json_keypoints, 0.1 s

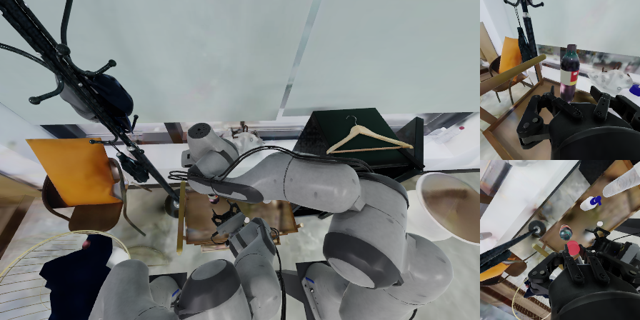R 447 133 997, 1 1 -100, -68 -73 -1, 31. L 373 101 805, 83 49 -27, 50 -86 -1, 88. Camera 98 48 1737, 51 -7 -86, -7 -100 4
{"right": {"points": [446.2, 132.6, 1116.6, 464.6, 151.9, 996.9, 429.9, 115.0, 996.3]}, "left": {"points": [273.6, 42.6, 837.5, 400.5, 54.4, 805.0, 346.4, 147.3, 805.5]}}

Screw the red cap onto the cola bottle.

{"right": {"points": [448.1, 141.4, 1108.6, 454.3, 148.0, 988.6, 440.8, 133.3, 988.7]}, "left": {"points": [273.6, 42.3, 837.2, 400.4, 54.5, 805.0, 346.3, 147.1, 805.5]}}
